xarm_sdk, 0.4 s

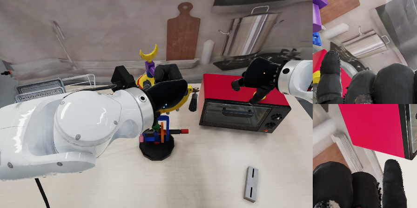R 505 -296 306, 9 -3 -100, -91 -40 -7, 45, tips -18 -126 196, -11 -189 195, -4 -127 90, 6 -125 86, 10 -127 69. L 438 -7 428, 92 29 -28, 30 -95 2, 32, tips -29 137 190, -22 173 183, -11 134 94, -1 132 80, 10 126 67. Camera 95 -10 697, 69 2 -72, 0 -100 -3
right.set_servo_cartesian([504.9, -295.6, 306.1, -175.8, -3.7, -66.6])
right.set_gripper_position(433)
right.move_thumb(-18.0, -125.8, 196.5)
right.move_index(-10.6, -189.0, 194.6)
right.move_middle(-3.7, -127.0, 90.3)
right.move_ring(6.4, -125.3, 85.9)
right.move_little(10.3, -126.6, 69.4)
left.set_servo_cartesian([437.9, -7.4, 427.8, 176.0, -74.0, 21.5])
left.set_gripper_position(300)
left.move_thumb(-29.0, 137.1, 190.3)
left.move_index(-22.3, 173.4, 183.1)
left.move_middle(-11.0, 134.0, 94.4)
left.move_ring(-1.3, 131.7, 79.6)
left.move_little(9.9, 125.5, 67.0)

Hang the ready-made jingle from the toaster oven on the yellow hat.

right.set_servo_cartesian([514.3, -328.3, 289.4, -176.8, -19.1, -64.7])
right.set_gripper_position(376)
right.move_thumb(-14.6, -129.0, 195.6)
right.move_index(-7.3, -185.1, 193.2)
right.move_middle(-3.8, -127.0, 90.2)
right.move_ring(6.3, -125.3, 85.8)
left.set_servo_cartesian([443.6, -6.4, 435.3, 175.4, -74.6, 23.3])
left.set_gripper_position(322)
left.move_thumb(-28.9, 137.2, 190.3)
left.move_index(-22.2, 173.2, 183.0)
left.move_ring(-1.4, 131.8, 79.4)
